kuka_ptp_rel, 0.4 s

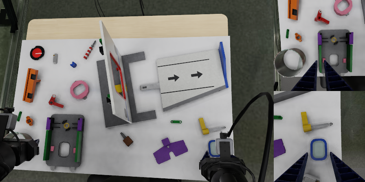R joints 39 -43 14 -112 -16 26 -70, 133 -350 21, 50 3 -87, 5 -100 -1, 55. L joints 34 25 -22 -144 -1 78 66, 153 219 116, 34 0 -94, 0 -100 0, 18. Camera 155 -203 856, 21 13 -97, 3 -99 -13

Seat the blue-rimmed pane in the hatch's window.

R: PTP_REL {A1 -1.49, A2 0.51, A3 0.62, A4 1.74, A5 -0.01, A6 -0.28, A7 -0.20}
R: GRIP(54.2)
